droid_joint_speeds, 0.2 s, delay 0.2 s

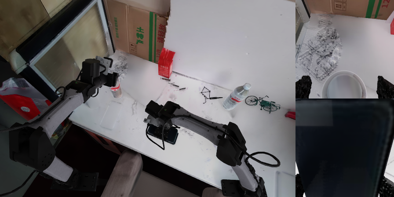R joints 56 136 115 -71 0 -14, 256 -22 48, -1 -1 -100, 94 -35 0, 80. L joints -15 99 79 -15 0 1, 493 264 219, 78 -22 -59, -28 -96 -1, 74. Camera -1 56 871, 48 1 -88, 4 -100 1

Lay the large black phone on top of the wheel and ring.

[0.00, 0.01, -0.11, 0.12, 0.00, 0.00, 0.20, 0.00, 0.00, 0.00, 0.00, 0.00, 0.00, 0.22]
